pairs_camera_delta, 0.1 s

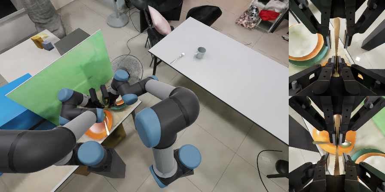R -237 54 1098, -39 58 71, -37 -81 45, 28. L -284 68 1092, 46 26 85, 36 82 -45, 6. Camera 1229, 1 -49 -87

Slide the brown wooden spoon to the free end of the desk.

R: position x=+2 y=-9 z=-11 rotation rx=+0.2 ry=-0.2 rz=+0.2 grip=+1 | L: position x=+0 y=+0 z=+0 rotation rx=-0.1 ry=+0.0 rz=+0.0 grip=-6
